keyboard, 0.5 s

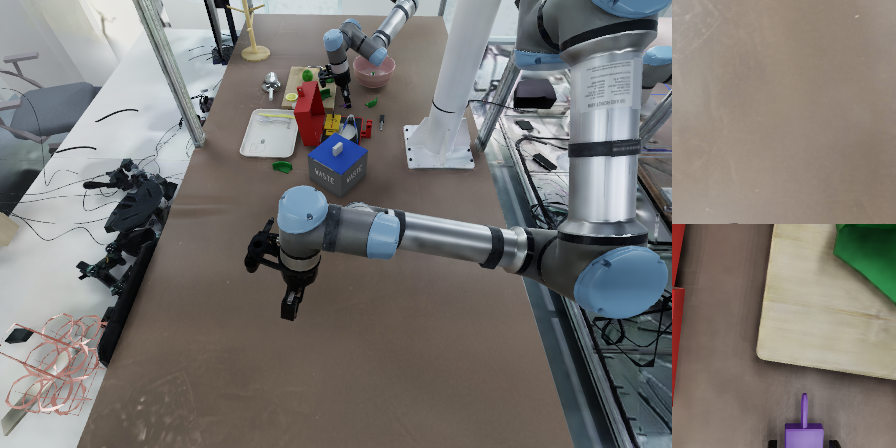R 51 988 1400, 21 98 3, -10 -1 100, 38. L -88 730 323, -11 99 -5, 24 7 97, 87. Camera 1005, 0 81 58, 100 0 0

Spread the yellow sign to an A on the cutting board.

R> r25 s1
